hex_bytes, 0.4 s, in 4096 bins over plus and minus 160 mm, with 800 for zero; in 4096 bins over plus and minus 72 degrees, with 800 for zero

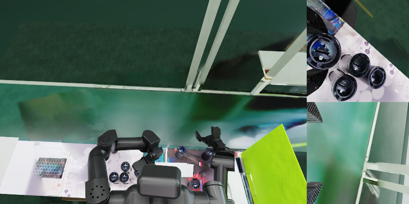R 367 1283 479, -21 58 79, 96 -2 28, 105. L -75 1313 192, -41 87 -29, -57 1 82, 63. Camera 1489, 1 88 48, 100 -1 0

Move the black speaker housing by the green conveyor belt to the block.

80080080080080080000087477C8F87367FF966833
